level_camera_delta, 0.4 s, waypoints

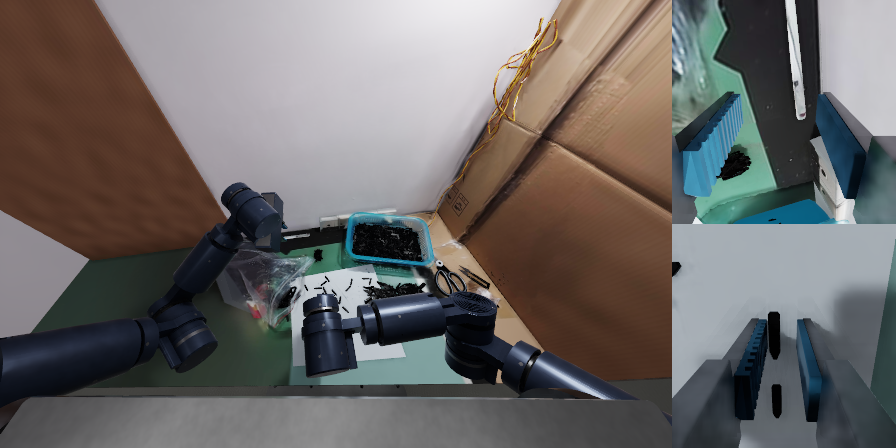R -27 690 119, 0 100 0, 0 0 -100, 16. L -180 596 434, 8 93 37, 0 -37 93, 39. Base. Head 0 51. Camera 703, 0 78 62, 100 0 0

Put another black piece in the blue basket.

R500500501500500500484 L500500500500500500501 B500500500 E500499
